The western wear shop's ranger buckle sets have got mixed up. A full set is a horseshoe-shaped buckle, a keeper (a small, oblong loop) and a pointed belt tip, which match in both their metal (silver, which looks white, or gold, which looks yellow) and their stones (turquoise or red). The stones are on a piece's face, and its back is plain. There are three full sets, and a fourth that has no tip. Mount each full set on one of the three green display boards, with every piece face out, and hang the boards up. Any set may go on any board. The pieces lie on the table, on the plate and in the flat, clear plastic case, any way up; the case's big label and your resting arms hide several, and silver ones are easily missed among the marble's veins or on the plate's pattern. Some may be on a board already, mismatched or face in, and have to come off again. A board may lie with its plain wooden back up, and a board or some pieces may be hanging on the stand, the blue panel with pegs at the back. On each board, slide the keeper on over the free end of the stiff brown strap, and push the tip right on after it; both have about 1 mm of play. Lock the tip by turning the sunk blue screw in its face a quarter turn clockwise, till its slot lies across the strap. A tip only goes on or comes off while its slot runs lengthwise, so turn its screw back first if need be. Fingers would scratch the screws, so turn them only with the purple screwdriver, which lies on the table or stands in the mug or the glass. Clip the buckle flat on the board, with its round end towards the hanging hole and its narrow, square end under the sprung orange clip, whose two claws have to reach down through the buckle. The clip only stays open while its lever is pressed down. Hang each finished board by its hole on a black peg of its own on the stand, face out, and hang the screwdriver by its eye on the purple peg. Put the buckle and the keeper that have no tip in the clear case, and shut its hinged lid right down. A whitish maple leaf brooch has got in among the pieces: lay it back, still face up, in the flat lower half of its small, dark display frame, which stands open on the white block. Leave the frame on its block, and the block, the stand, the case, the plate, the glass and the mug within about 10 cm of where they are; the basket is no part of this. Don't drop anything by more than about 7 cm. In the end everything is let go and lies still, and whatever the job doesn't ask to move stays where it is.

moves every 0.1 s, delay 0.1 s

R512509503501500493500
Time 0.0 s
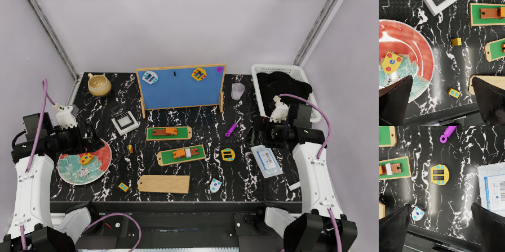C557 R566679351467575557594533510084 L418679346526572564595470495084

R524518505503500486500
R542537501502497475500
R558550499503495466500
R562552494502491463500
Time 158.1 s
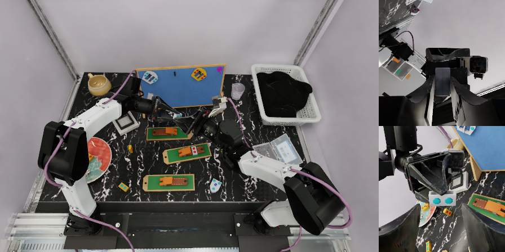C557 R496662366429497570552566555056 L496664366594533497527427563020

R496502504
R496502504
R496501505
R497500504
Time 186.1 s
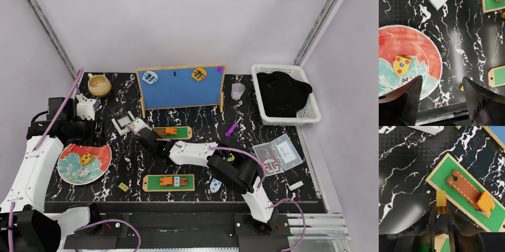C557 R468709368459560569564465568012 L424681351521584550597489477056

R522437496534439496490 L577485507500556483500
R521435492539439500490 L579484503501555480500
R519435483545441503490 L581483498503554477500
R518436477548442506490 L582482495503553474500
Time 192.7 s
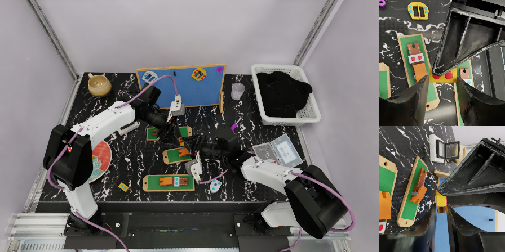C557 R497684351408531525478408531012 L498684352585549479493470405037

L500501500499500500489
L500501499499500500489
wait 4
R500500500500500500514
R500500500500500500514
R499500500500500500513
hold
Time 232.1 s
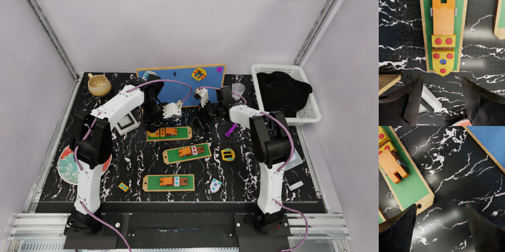C557 R511709396424556534551520584073 L468704381525597504506502400053

R515422544497563518506 L500502499
R515415542501561526500 L500504499
R516410540505560531500 L499504499
R517406534508556536500 L499504499
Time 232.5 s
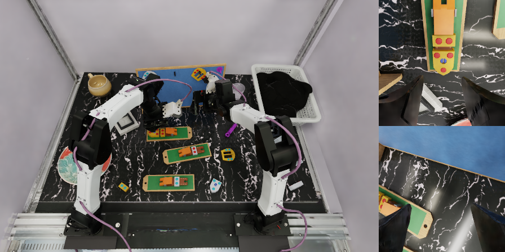C557 R516697406447555565585533541083 L468703381526596504506503400053

R517402529510553539500 L499504499
R511410521511541536500 L499504499
R507421514511530531500 L499504498
R504438508510518522500 L500503498
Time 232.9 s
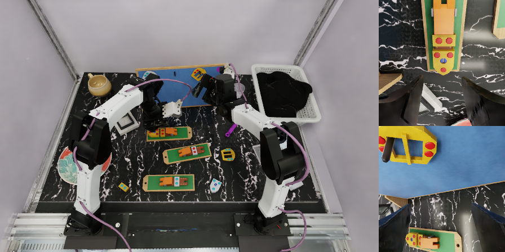C557 R519681412469543585582557501083 L468703381526596504506503400053

R503450505510511514500 L500503499
R502457504510507509500
R501458503511504506500
R500458502511503505500
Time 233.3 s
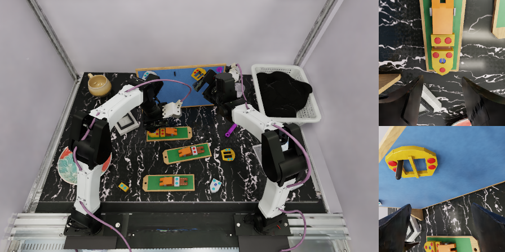C557 R520677414474540588575566492083 L468703380526596504506502400053

R500459502511502504500
R500462501510502503500
R500471501508501502500
R500486501504501501500
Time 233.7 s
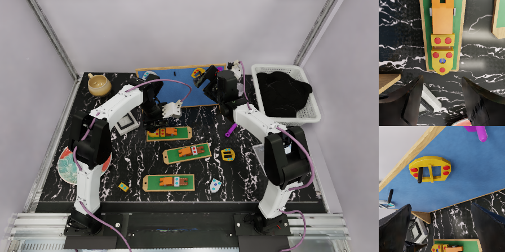C557 R520669414474533591572569496083 L468703380526596504506502400053

hold
R500506501
R499507501
R499506501
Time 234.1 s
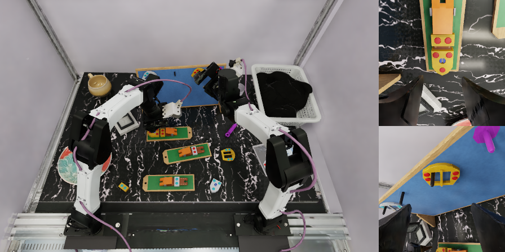C557 R520665414475529592572570497083 L468703380526596504506502400053

R499506501
R499506501
R499506501
R499506501
R499506501
R499505500
hold
R499498500
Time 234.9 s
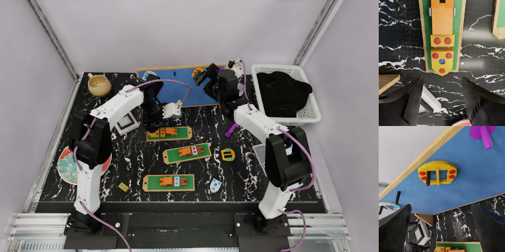C557 R520667414475531592572569496083 L468704380526597503506502400053

R500497501
R500497501
hold
hold
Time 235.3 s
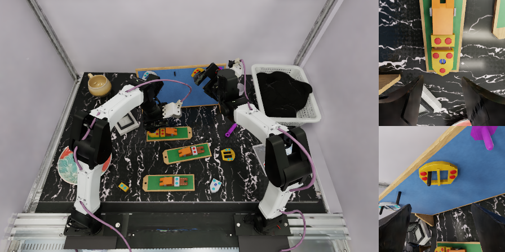C557 R520667414475531592572569496083 L468704380526596503506502400053

hold
R498500507501499501500
R497501515502498501500
R495503523503498501500
R495505527503498501500
R495502524503498501500
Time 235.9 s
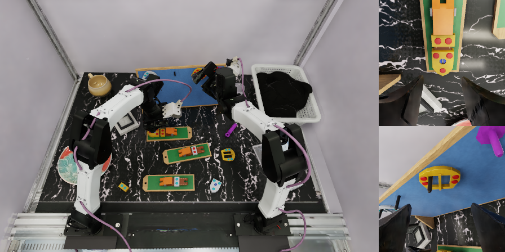C557 R518668418474531591572569497083 L468704380526596503506502400053

R499498522504499501500
R502494515504500501500
R505492510504500501500
R506493506503500500500
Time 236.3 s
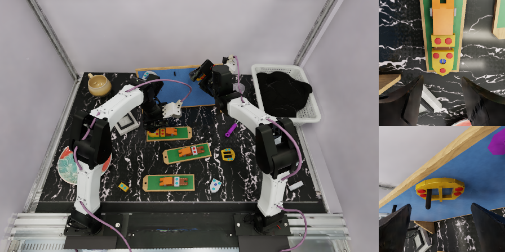C557 R516671423473531591572570498083 L468704380526596503506502400053

R506493505503500500500
R506493505503500500500
R505494505
R505495504
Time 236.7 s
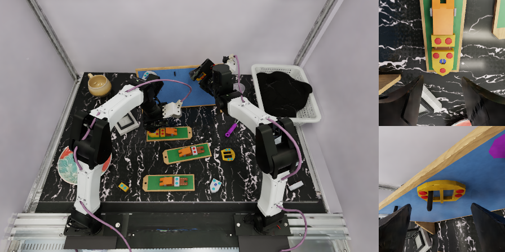C557 R516670424472531591571570498083 L468704380526596503506502400053

R503496503
R500498502
hold
hold
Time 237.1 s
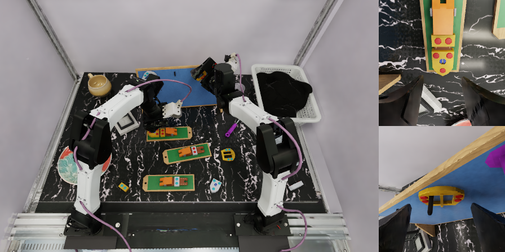C557 R517669425473529592571570499083 L468704380526596503506502400053

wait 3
R499500500
R496501501
R494501501
R494502502
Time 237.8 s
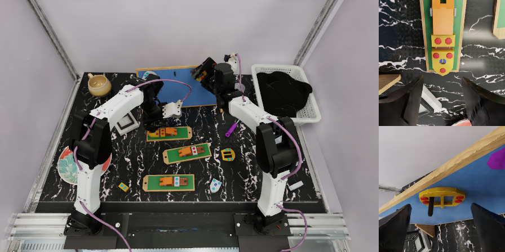C557 R517669425472528592571570500083 L468704380526596503506502400053

R495503503499499500500
R497503503
R497502502
R498503500
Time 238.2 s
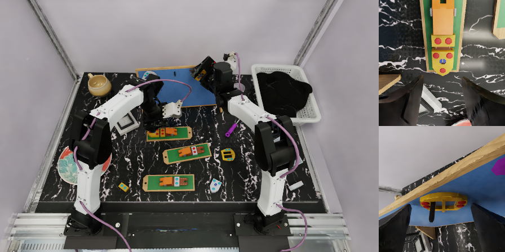C557 R517669427472528592571570500083 L468704380526596503506502400053

R498502499
R498503498
R497503497
R498504497
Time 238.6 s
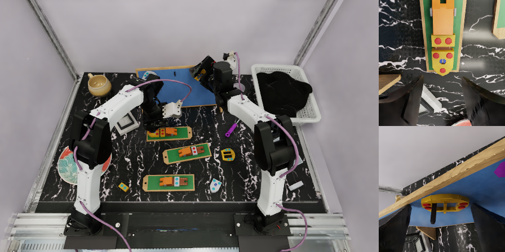C557 R516668427472527592571570501083 L468704380526596503506502400053

R499504498
R500504498
R500504498
R500503498
R500502499
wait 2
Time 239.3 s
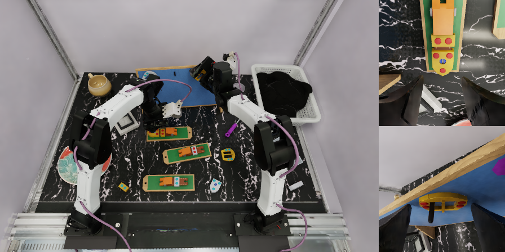C557 R516669427472529592571570500083 L468704380526596503506502400053

hold
hold
hold
R500500500501500501467
R499499500501500501467
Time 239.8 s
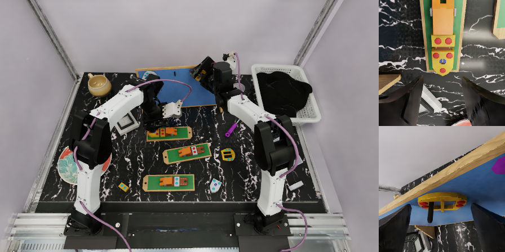C557 R516669427472529591572570500079 L468704380526596503506502400053

R500500500501500501476
R500499500501501500491
R500500500501500500491
R500500500501501500491
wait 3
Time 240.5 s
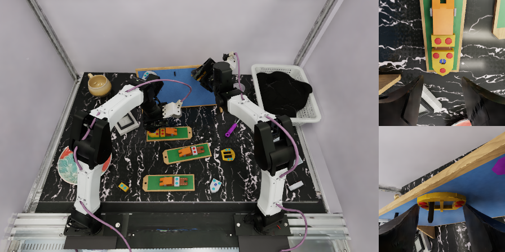C557 R516669427472529591571570500060 L468704380526596503506502400053

hold
hold
hold
R500498499
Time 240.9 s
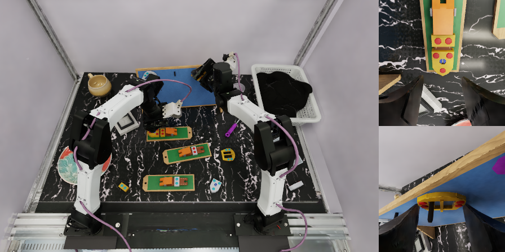C557 R516669427472528592571570500060 L468704380526596503506502400053

R500497499
R500495495
R501493490
R501493485
R501491481
R502491478
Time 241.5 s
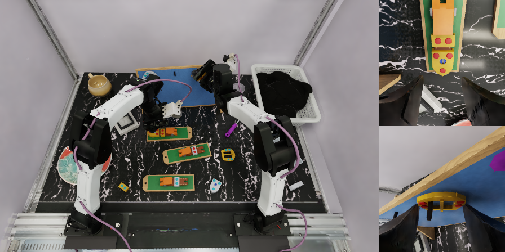C557 R517669426473527592571570500060 L468704380526596503506502400053

R502491477
R502491478
R502491478
R501492482
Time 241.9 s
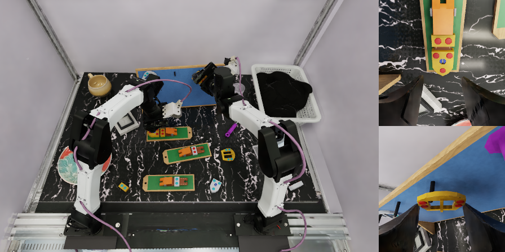C557 R517668421473527592572570500060 L468704380526596503506502400053

R501492484
R501489490
R502488493
R503486495
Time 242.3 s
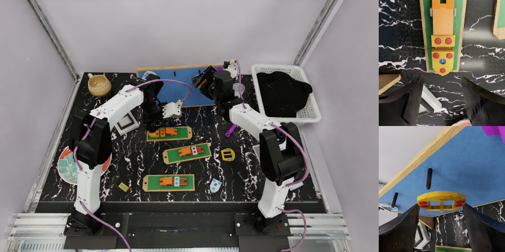C557 R517670417473529592572569500060 L468704380526596503506502400053

R502486495
R502486495
R503486495
R502487495
R502492497
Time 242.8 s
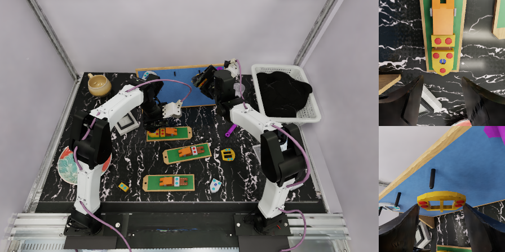C557 R517668417472528592572570500060 L468704380526596503506502400053

R502499499
R501504500
R501505501
R501503501
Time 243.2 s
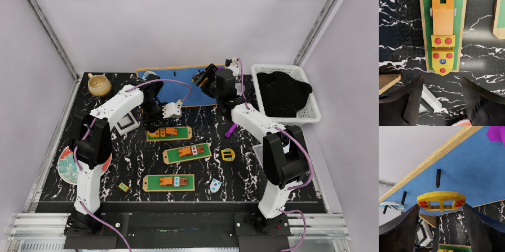C557 R517666416472528592572570500060 L468704380526596503506502400053

R500502502
R500502501
R499501501
hold
R499501501
R499501501
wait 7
R497510495490499501490 L522494508502501482460
R495519490480498501490 L544489516505502463460
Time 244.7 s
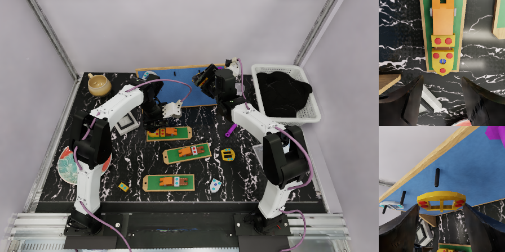C557 R517666415472529592572570500060 L468704380527596503506502400048

R490519482468499505490 L553487517506503449467
R486516475459501509490 L552484516507504442494
R484525465451506513490 L534488505505502450500
R484539457445510516490 L521492497504501459500
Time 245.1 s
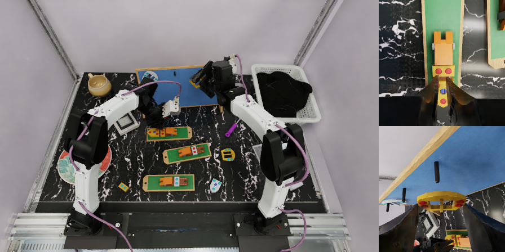C557 R514666414469546583567573484060 L478708382559580502507498400008

R485558448439514516490 L514489496504502472500
R485568443436518515490 L512485500505502481500
R488567442437522512490 L512479506506502487500
R490559442440525510490 L509480505505501490500
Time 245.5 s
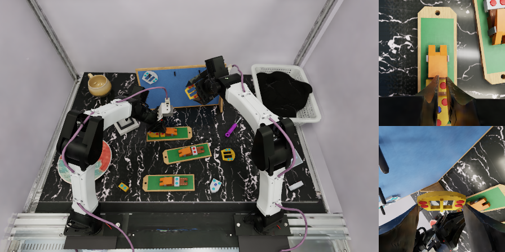C557 R509679405468576556550564442060 L481710380576565502507496400007

R491556446445527507490 L505483501503501493500
R492556450449529505490 L503485500503501494500
R495561457456527502490 L502487500502500495500
R496564462462524500490 L500492500502500497500
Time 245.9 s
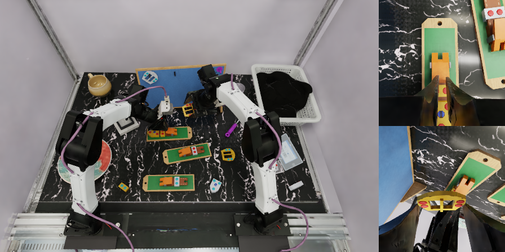C557 R506696393470593522527531409060 L483707381579561503505498400007

R497557469472518499490 L500497500
R497553471477514498490 L499502500
R495540475484508498490 L499504499
R493529480489505498490 L499503500
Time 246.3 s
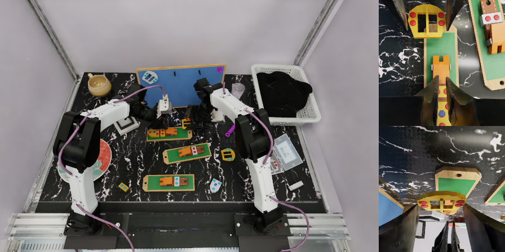C557 R504713387472596505510508401060 L483705381581558504505500400007

R496518484492502498490 L499503500
R499513485493501498490 L499503500
R502511486493501498490 L499503500
R503510485493501498490 L499503500
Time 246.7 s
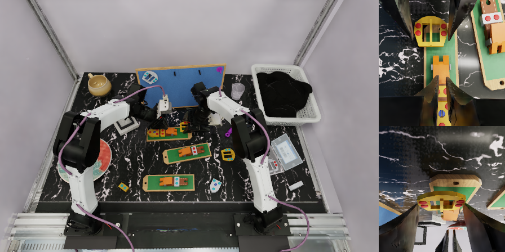C557 R502716386472596503507505400060 L483705381581558504505500400007

R503510485493500498490 L499502500
R503510484493500498490 L499502500
R503508485493500498490 L499502500
R503507487494500498490 L499502500
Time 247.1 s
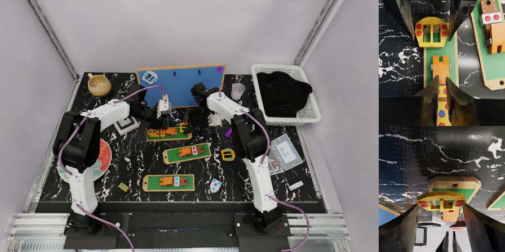C557 R502717385472596502507504400060 L483705381581558504505500400007

R502504491496500498490 L499502500
R502502494 L499502500
R501500497 L499502500
L499502500
